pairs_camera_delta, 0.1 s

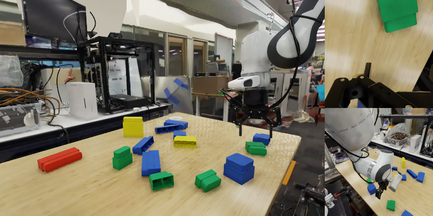R 323 99 616, 6 99 11, 87 0 -49, 87. Camera 324, -1 -98 -21

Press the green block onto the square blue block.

position x=+16 y=-7 z=+7 rotation rx=+11.4 ry=-4.6 rz=-5.6 grip=+1
